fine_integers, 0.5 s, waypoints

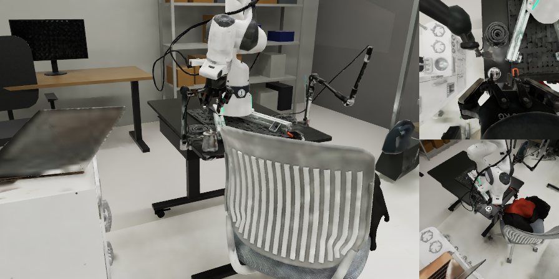R 226 289 290, -1 -31 -95, -100 0 1, 44. Camera 662 1463 639, -32 -88 -35, -94 34 0
22603,28885,29032,20510,-20471,3162,4422

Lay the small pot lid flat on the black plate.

23309,28922,21816,20609,-20456,3222,4376
